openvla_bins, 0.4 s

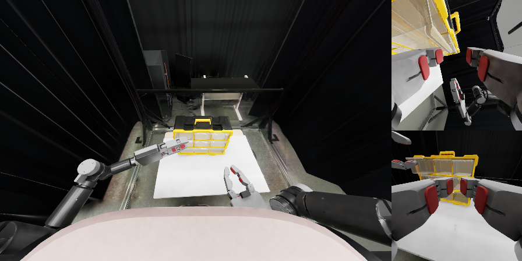R 192 217 637, -26 -68 68, 97 -19 18, 24. L -58 70 646, 89 -31 32, 16 -46 -88, 60. Base. Camera 843, 0 -66 -75

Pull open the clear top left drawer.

128 128 128 128 128 128 57 128 135 122 128 128 128 144 128 128 128
